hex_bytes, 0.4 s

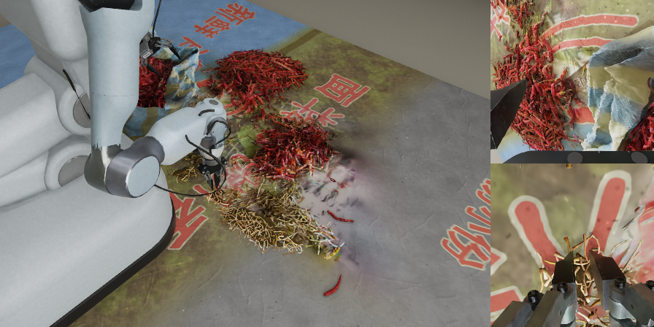R -102 975 839, 0 100 0, 84 0 54, 15. L -277 788 1256, 58 81 -1, -81 58 -13, 101. Camera 990, 0 72 70, 100 0 0

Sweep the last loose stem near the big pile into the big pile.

7A57D3801800800800DAC800800800800800800001
